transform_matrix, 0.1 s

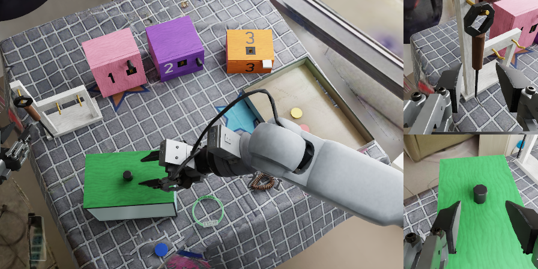R 397 139 180, 18 82 -54, 98 -21 0, 49. L 532 380 203, 85 -27 -45, -31 -95 0, 39. Camera 109 68 987, 40 -7 -92, -17 -99 0
right matrix: 0.111 0.978 0.178 0.397 0.531 -0.210 0.821 0.139 0.840 0.004 -0.543 0.180; gripper: 0.049
left matrix: 0.432 -0.305 0.849 0.532 -0.138 -0.952 -0.272 0.380 0.892 0.001 -0.453 0.203; gripper: 0.039

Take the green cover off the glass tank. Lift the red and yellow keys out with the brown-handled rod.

right matrix: 0.106 0.983 0.152 0.399 0.534 -0.185 0.825 0.148 0.839 -0.006 -0.544 0.171; gripper: 0.038
left matrix: 0.433 -0.298 0.851 0.545 -0.135 -0.955 -0.266 0.376 0.891 0.001 -0.453 0.197; gripper: 0.031
